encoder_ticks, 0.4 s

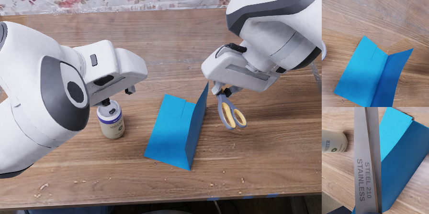R joints -13 5 11 -135 38 121 8, 458 -176 210, -17 54 -82, 13 -82 -56, 23. L joints -28 -24 6 -156 -44 151 53, 403 69 307, 24 -50 -83, 4 -85 52, 50. Camera 9 17 863, 54 -5 -84, -10 -100 0
1904,2103,2176,511,2479,3422,2141,23,1735,1775,2119,270,1550,3770,2651,50

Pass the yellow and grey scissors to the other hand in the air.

1928,2141,2202,578,2558,3400,2193,0,1608,1854,2172,326,1294,3844,2829,49
